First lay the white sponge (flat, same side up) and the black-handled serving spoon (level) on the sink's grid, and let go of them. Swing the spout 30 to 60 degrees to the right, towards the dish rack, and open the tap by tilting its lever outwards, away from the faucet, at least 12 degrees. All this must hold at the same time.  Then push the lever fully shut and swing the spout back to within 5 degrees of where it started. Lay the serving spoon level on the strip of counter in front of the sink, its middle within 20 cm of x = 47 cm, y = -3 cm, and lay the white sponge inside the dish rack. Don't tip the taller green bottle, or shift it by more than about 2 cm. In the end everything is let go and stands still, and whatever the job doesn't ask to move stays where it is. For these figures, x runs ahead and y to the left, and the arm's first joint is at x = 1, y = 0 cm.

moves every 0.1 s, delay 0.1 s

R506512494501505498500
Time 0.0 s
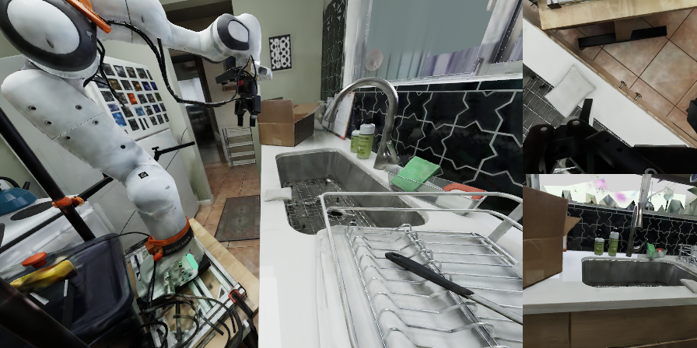C525 R481528416481596479441506581088e405464352

R512524488502510497500
R522544478504518494500
R528559469505524491500
R530569462506529489500
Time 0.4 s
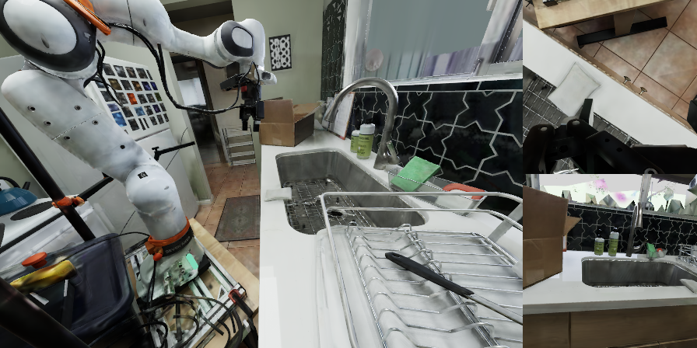C525 R488537413482597484452506588088e404464352

R529573459506531488500
R528574458506531488500
R528573458505531487500
R525565463504528488500
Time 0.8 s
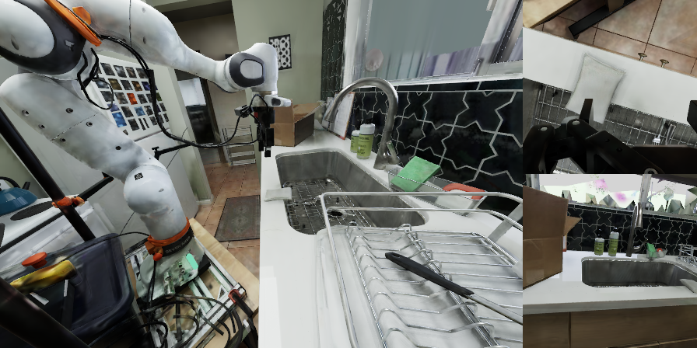C525 R499559402489599494482503598088e403465351

R522556467504525490500
R516541475503519492500
R513530481502515494500
R509519487501510495500
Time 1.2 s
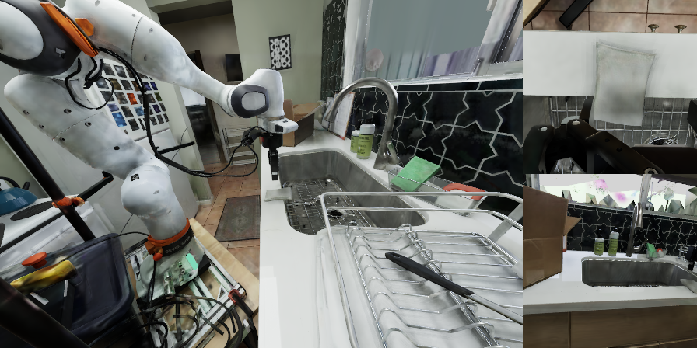C525 R504574394496600500504500600088e403465351

R507513491500507496500
R505508493500505497500
R504506493499504498500
R503504494499503498500
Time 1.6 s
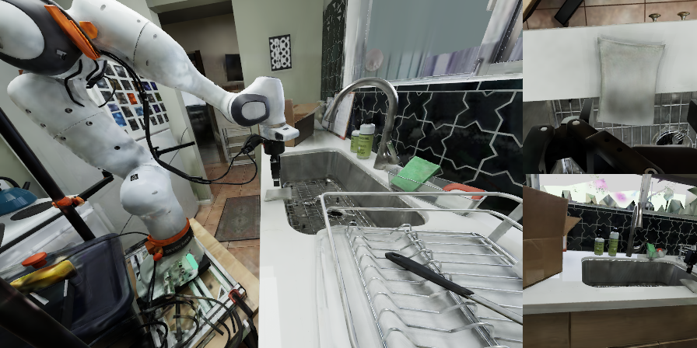C525 R506577393498600501509499600088e404465351

R502503494
R502502494
R502501494
R502501494
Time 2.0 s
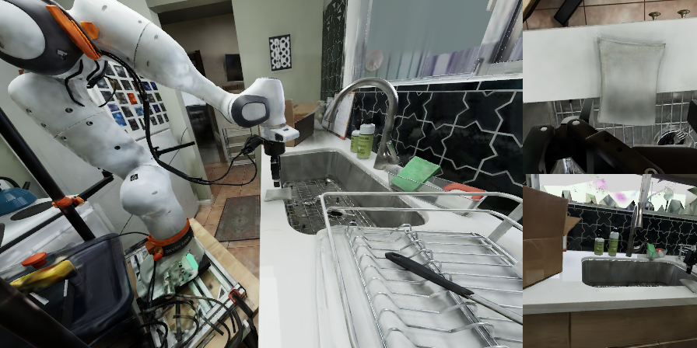C525 R506578393498600501510499599088e404465352

R502501494
R501501495
R500501497
hold
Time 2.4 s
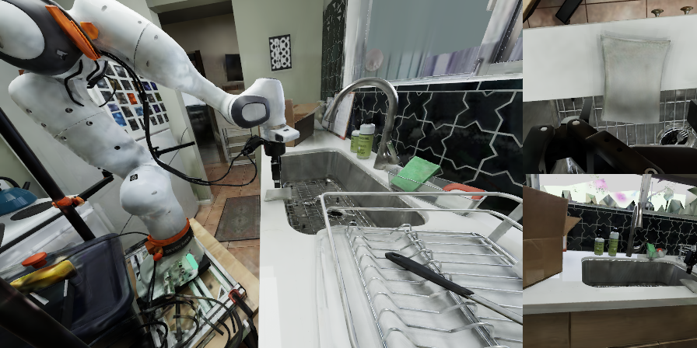C525 R506578392499600500511500599088e404465352

hold
hold
hold
hold
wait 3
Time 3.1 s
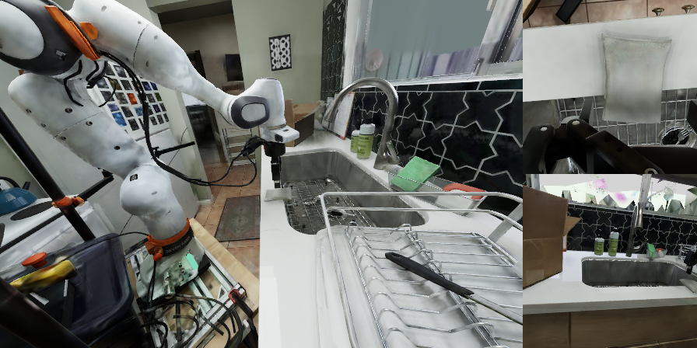C525 R506578391500600500511500599088e404465352

hold
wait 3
R498512500
R496523501500501500500
R496534501
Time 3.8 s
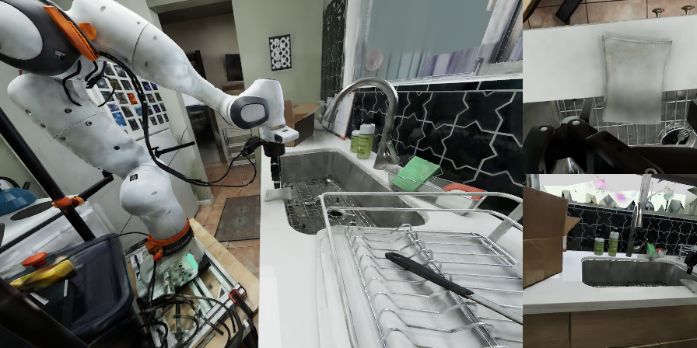C525 R506579391500600501511499599088e404465352

R497540501
R500536502
R502530502
R504521502
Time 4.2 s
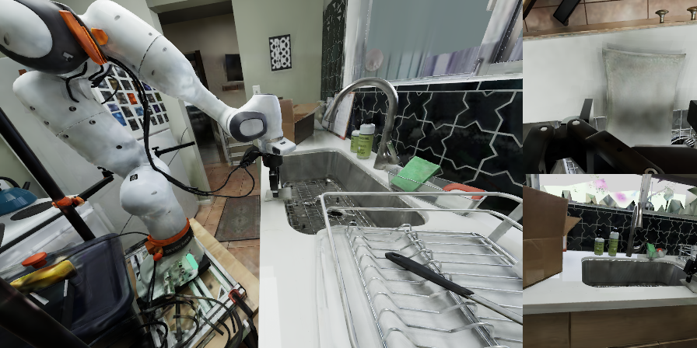C525 R504590391500600501512499599088e407464353

R504515502
R504511502
R503508502
R503506502
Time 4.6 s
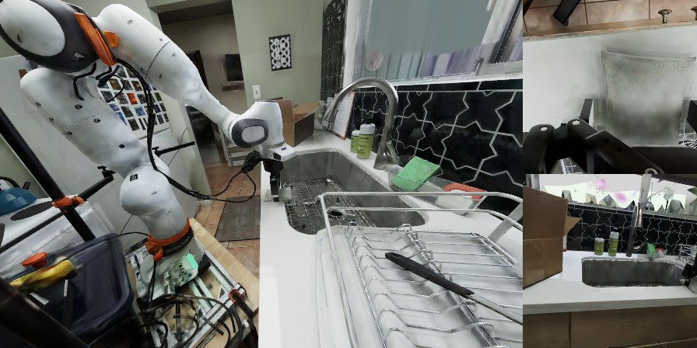C525 R504593391500600500512500599088e410464355

R502505502
R502504502
R502504502
R502504502
R502503502
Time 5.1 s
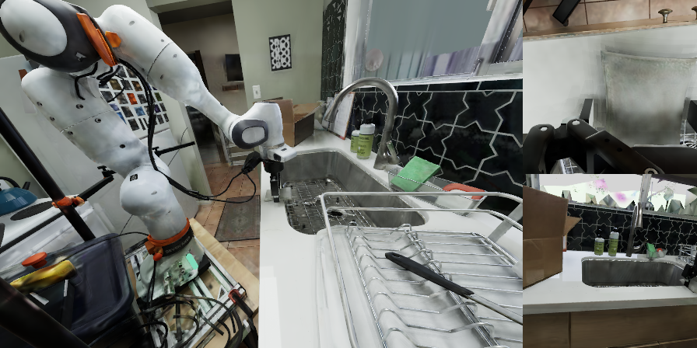C525 R505594391500600500512500599088e411464355

R502502502
R502501502
R502500502
R502499502
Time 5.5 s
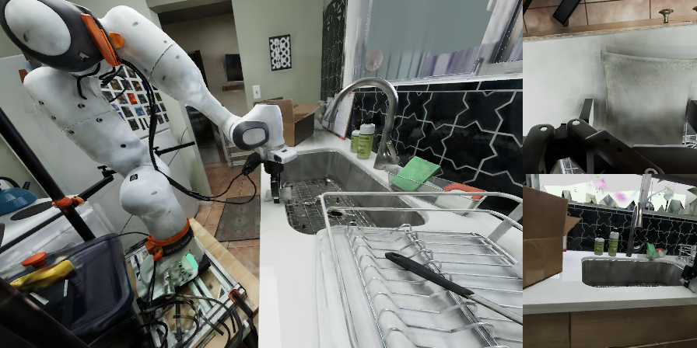C525 R505595391500600500512500599088e412464356

R502498502
R501498502
hold
hold
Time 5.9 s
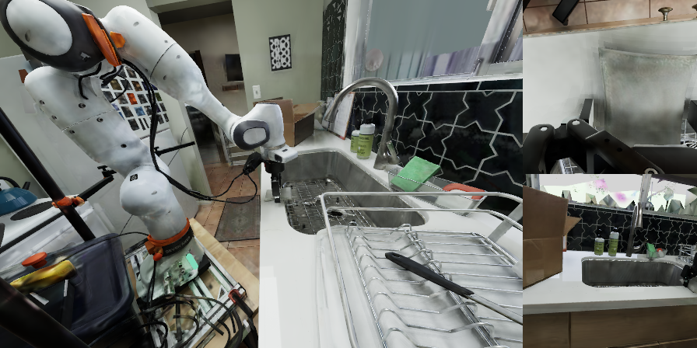C525 R505594392500600500512500599088e412464356

hold
hold
R499500500500500501460
R499500500500500501460
R498500500500500501460
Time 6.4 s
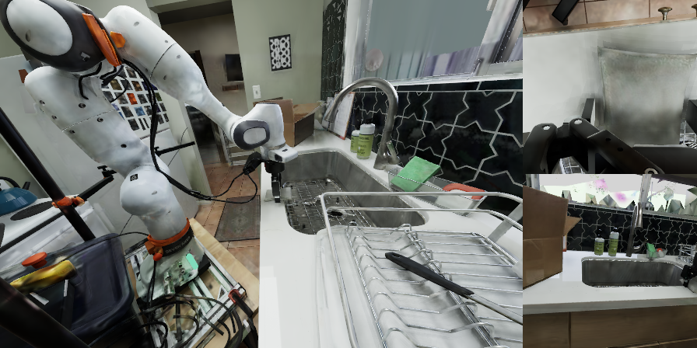C525 R505594392500600500512500599075e412464356

R498500500500500501460
R496502499500500501460
R497502499500500501460
R497502499500500501460
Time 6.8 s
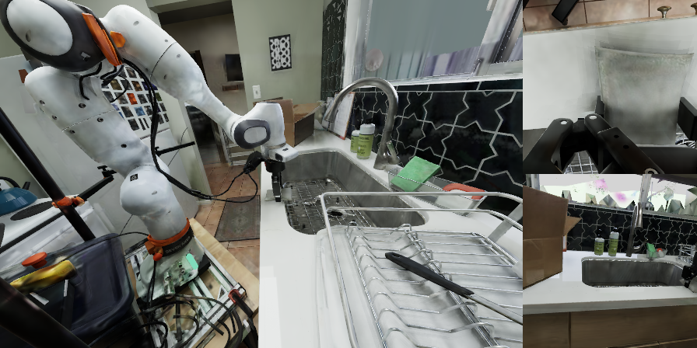C525 R506594392500600500512500599067e412464356

R497502499
R497502499
R497502499
R497502499
R497502499
R497502499
R497502499
R497502499
R497502499
R497502499
R497502499
R497502499
R499488499
R501474499
R517460497
R533448496501501499490
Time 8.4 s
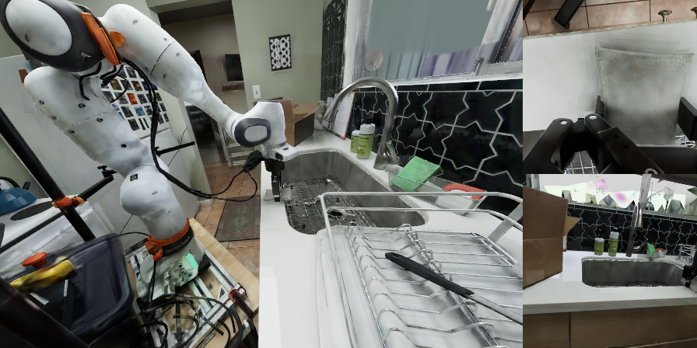C525 R506591392498600500513501599067e412464355

R558457492
R576471487
R589490484500500499490
R597506482
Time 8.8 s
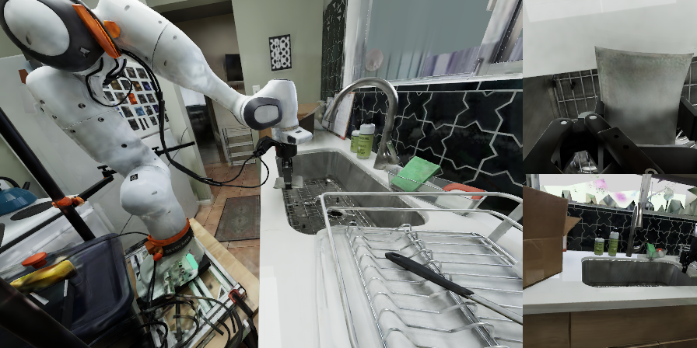C525 R522579389500600502515498599067e418465357

R599522483
R599532485498500501490
R594545486
R590554488
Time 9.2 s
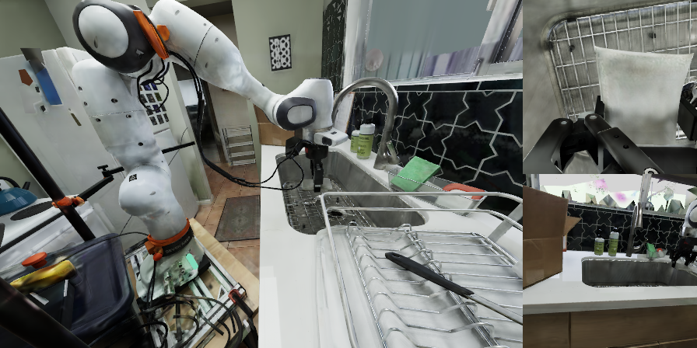C525 R546586385499600502517498598067e439470366

R583564489499499499490
R579571489
R572576490499499498490
R567579492
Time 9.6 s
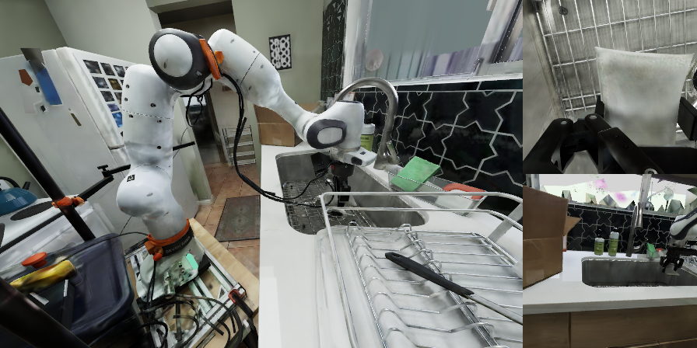C525 R565605381497600501519500598067e461483373

R555583495
R546586497501499497490
R534580499501499497490
R526572500502499497490
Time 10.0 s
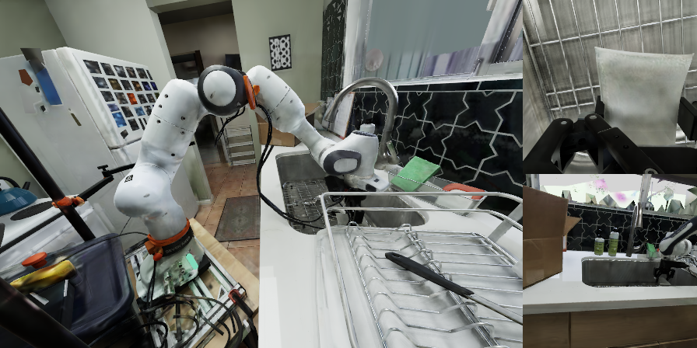C525 R575631380496600499520502598067e476499376

R520553500502498497490
R517537501502498496490
R516522500502498496490
R514512501502498496490
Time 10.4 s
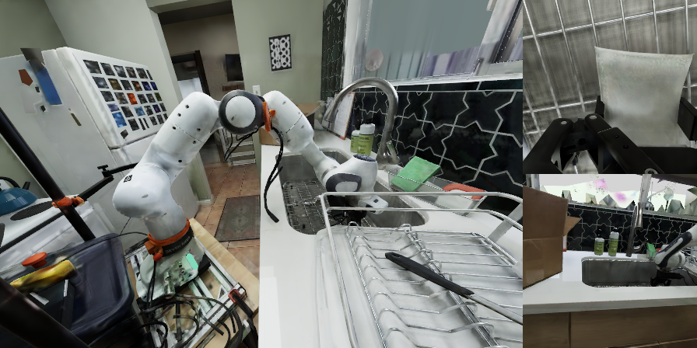C525 R577646380496600499519502598067e483510377

R513506501502498497490
R512504500502498497490
R511502500502498497490
R510502500503499497490
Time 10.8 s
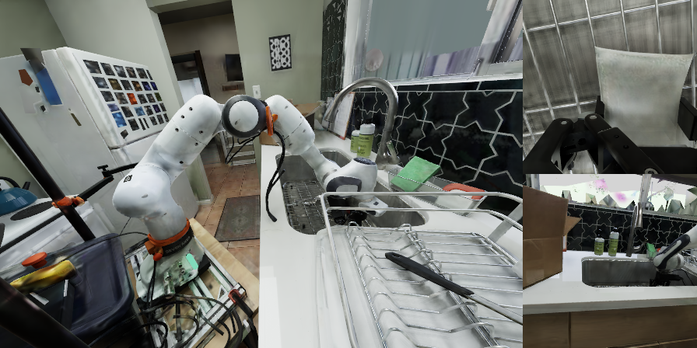C525 R578648380497600498519502598067e484512378

R509501500503499497490
R509501499502499497490
R509500499502498497490
R509500500502498497490
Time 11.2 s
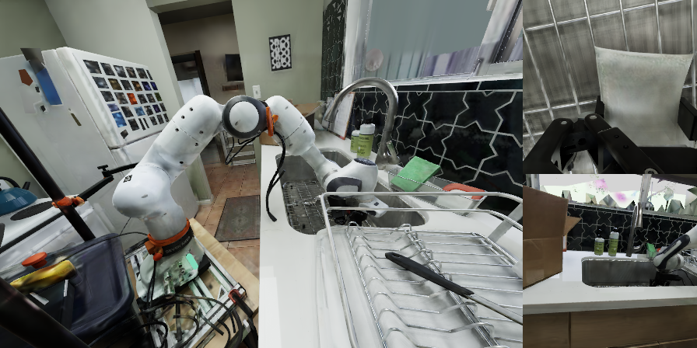C525 R578648380497600499519501598067e484513377

R507501499502498498490
R505501499
R502501499
hold
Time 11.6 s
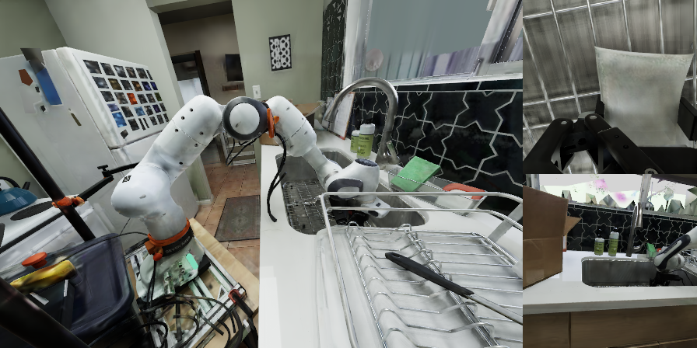C525 R580648380499600501518499598067e485513376

hold
hold
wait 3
R499500500499500500521
R499500500499500500521
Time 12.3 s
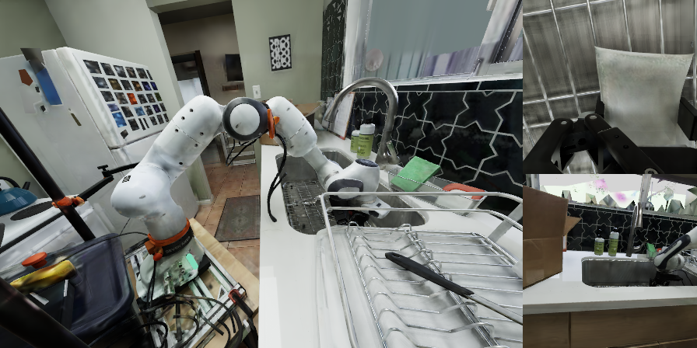C525 R580648380499600501518499598067e485513376

R499500500499500500521
R499500500499500500514
R500500499499500500505
R500500498
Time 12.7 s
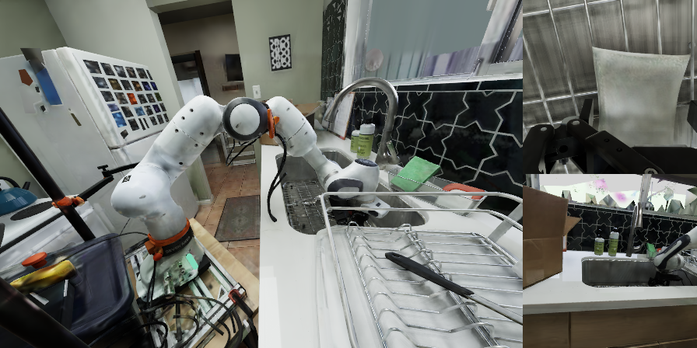C525 R580648381499600501517499598088e485513376

R500500497
R500500497
R500500497
R500499498
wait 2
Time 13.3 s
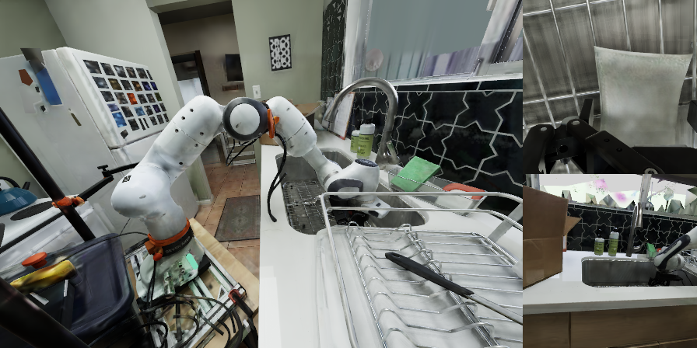C525 R580648380499600501518499598088e485513376

R499485500
R499470500
R498444499500502500500
R495423498500503500500
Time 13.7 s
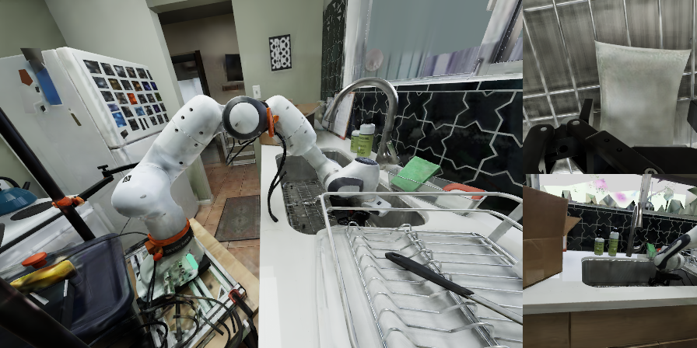C525 R582644380501600500517500599088e483510376

R487407496499508500493
R479399494498513500493
R473399493498516500489
R469401493497517499495
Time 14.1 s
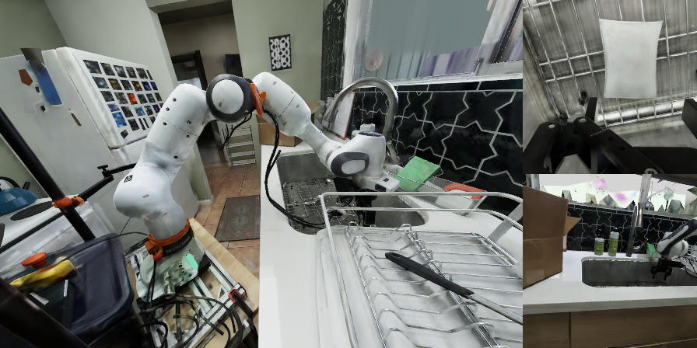C525 R584617378505600497527501596080e475497376

R469404492497518499490
R469406492497518499494
R470408492498518499490
R471408491498518498495
